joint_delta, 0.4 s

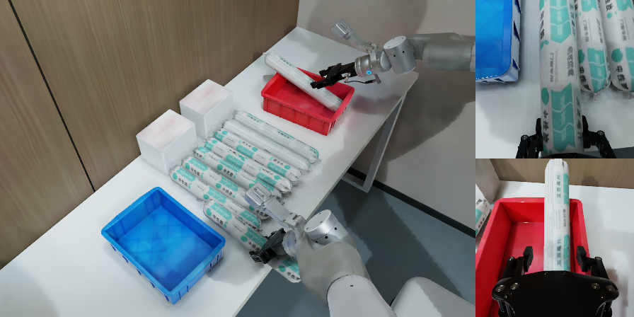R joints 62 39 -74 -47 76 18 -1, 703 -334 105, 79 11 -61, 13 -99 0, 59. L joints -72 45 106 -93 -114 7 43, 515 211 43, 59 -1 -81, -1 -100 1, 40. Camera 243 628 919, 42 -51 -75, -78 -63 -1

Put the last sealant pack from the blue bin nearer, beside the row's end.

R500500500500500500500501 L503495501511503495497460
